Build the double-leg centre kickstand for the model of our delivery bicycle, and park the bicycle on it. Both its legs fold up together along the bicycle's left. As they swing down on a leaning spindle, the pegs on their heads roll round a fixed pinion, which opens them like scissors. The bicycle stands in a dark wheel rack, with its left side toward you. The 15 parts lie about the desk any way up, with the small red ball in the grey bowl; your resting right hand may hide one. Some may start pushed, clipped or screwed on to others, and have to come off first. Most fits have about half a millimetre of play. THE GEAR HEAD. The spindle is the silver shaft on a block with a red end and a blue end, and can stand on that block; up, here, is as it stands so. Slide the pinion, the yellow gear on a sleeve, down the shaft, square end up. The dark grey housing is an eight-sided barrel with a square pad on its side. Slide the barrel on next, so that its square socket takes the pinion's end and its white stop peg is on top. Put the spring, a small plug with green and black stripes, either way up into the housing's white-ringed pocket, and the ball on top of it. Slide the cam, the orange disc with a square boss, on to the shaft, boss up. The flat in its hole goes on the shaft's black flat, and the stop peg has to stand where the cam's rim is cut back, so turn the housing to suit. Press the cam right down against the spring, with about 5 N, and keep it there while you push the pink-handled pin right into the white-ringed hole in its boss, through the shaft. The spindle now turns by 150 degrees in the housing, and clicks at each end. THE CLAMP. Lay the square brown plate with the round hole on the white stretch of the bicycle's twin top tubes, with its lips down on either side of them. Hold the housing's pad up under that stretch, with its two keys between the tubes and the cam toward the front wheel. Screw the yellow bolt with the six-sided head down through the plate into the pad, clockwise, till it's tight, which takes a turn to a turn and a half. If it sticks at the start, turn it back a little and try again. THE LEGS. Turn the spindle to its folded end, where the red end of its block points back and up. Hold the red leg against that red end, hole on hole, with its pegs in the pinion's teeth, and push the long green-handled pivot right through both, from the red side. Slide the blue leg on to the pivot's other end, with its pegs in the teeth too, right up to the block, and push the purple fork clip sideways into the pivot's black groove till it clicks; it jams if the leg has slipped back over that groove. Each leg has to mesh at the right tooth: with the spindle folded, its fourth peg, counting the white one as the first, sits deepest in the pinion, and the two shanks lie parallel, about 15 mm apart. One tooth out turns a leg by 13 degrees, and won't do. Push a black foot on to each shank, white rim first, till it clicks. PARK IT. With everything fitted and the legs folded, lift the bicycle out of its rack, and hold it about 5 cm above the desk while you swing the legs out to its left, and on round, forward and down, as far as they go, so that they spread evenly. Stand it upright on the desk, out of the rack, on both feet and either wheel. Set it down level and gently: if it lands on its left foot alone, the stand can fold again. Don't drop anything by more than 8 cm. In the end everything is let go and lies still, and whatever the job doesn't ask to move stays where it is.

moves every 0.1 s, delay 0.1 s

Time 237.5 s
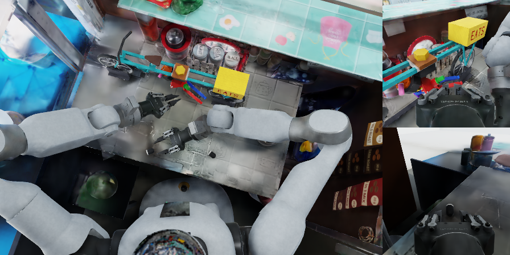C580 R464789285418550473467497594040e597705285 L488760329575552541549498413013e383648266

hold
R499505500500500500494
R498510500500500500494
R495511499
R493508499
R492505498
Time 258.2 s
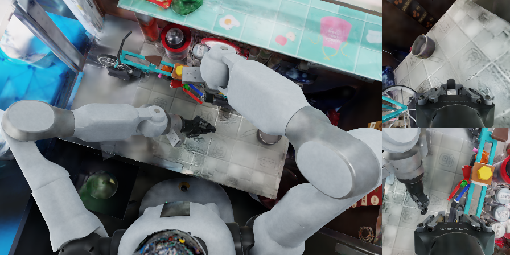C580 R511740325493599510503490599024e562615261 L522784304573569504446561442019e395677285

L499497520515502490490
L499497522515501491490
L498496522514501492490
L497497520512500493490
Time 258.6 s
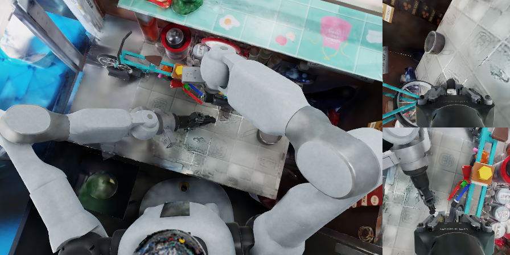C580 R511740325493599510503490599024e562615261 L522782312582555516454579460019e391681283

L497499515508500495490
L496500510505500497490e504497502
L496498510504500497490e505493503
L496498508503501498490
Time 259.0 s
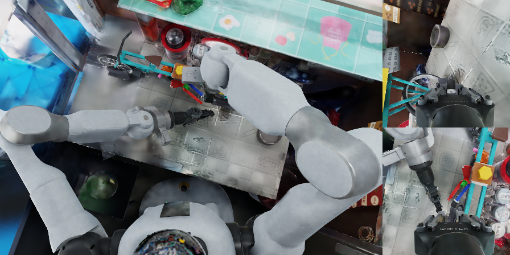C580 R511740325493599510503490599024e562615261 L520781318585547522460586470019e390683283

L497498507502501499490
L498498506502500499490
L496498506
L494499505e503493501
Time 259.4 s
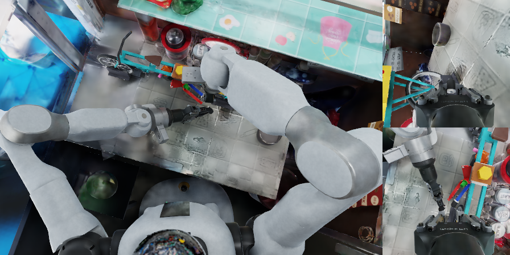C580 R511740325493599510503490599024e562615261 L519780321586545522461588473019e390682283

L495499505e504492502
L499499503
hold
L502499499
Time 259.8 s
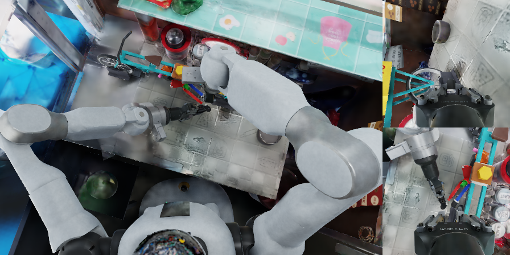C580 R511740325493599510503490599024e562615261 L517780322586545523461588473019e390680283

L502499499
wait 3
L499499501
L497499502
L495499504
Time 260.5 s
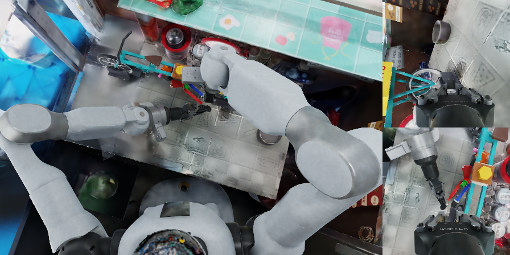C580 R511740325493599510503490599024e562615261 L517779322586545523461588473019e390680283

L493499507
L493499507
L494499505
L495500503
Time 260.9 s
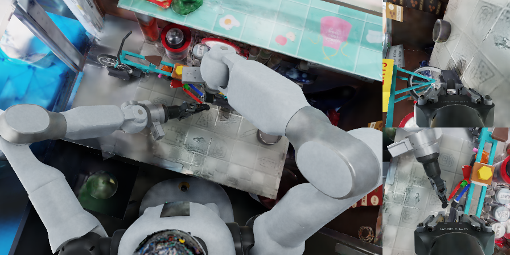C580 R511740325493599510503490599024e562615261 L516779324586545522461588473019e390679283

L496500504e502495501
L495500504e503494501
L496499503
L496500503
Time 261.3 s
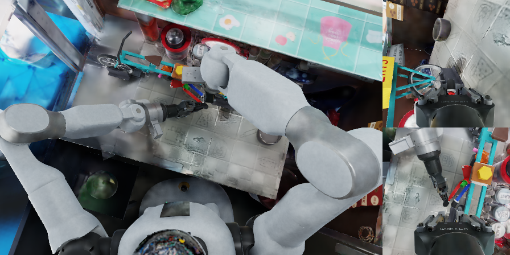C580 R511740325493599510503490599024e562615261 L514779325586545523461588473019e390678283

L496499504
L494499506
L493498507499500500490
L493498508
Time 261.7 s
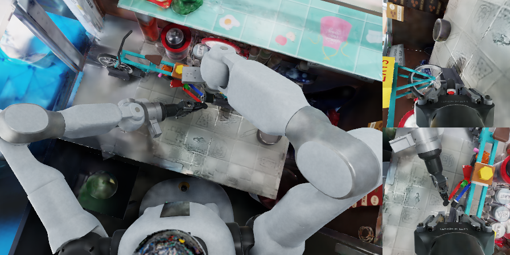C580 R511740325493599510503490599024e562615261 L513778325587545521461588472019e390677283

L493498510498499501490
L492498513498497500490
L491498515500496499490
L491498515501496499490
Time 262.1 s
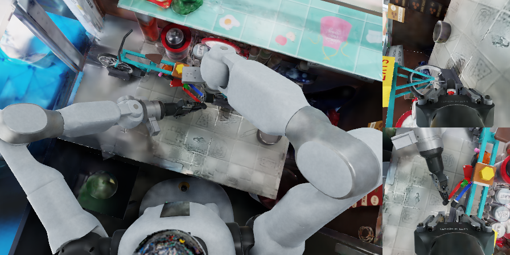C580 R511740325493599510503490599024e562615261 L513778324587546518461587469019e390677282

L490498517501496499490
L489497520501496498490
L489497520502499500490
L490497520503501503490
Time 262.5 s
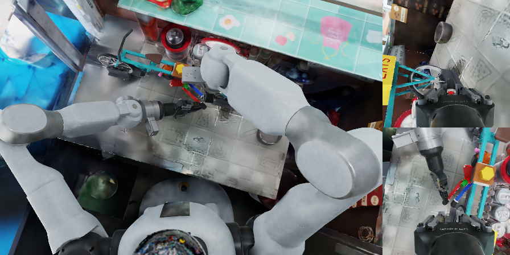C580 R511740325493599510503490599024e562615261 L512778324588544517462587468019e389677282

L490497520506498505490
L491496521508495505490
L494497510504494502490
L496500504501494499490
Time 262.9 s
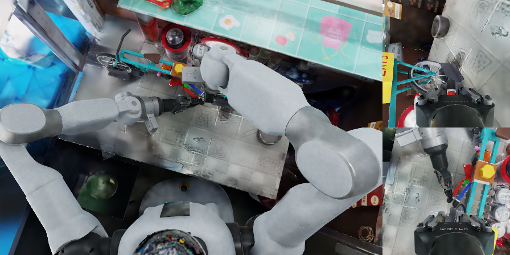C580 R511740325493599510503490599024e562615261 L511778329585548521458587472019e390675282

L497500503499497498490
L498500502498501498490
L498500504
L498500506
